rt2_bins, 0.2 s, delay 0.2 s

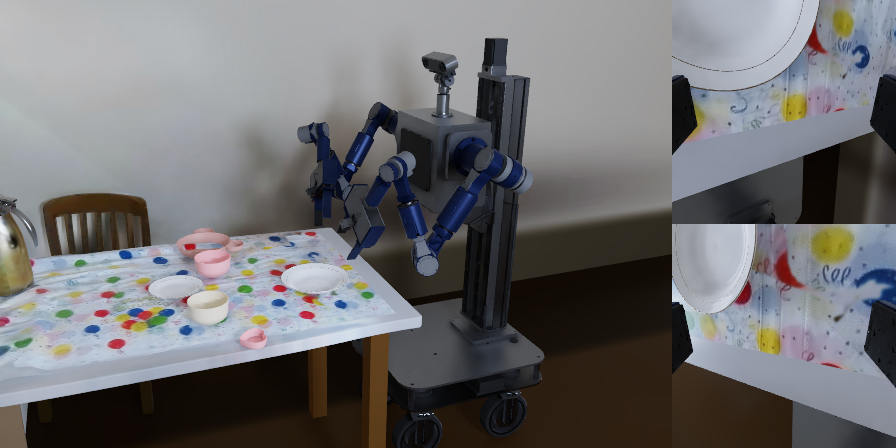R 446 -36 131, 21 55 -81, 1 -83 -56, 86. L 445 179 127, 15 -55 -82, 0 -83 56, 86. Base. Camera 1080 1812 825, -32 -88 -34, -94 34 0

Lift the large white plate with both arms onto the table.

0 128 128 128 128 128 128 0 128 128 128 128 128 128 0 134 123 128
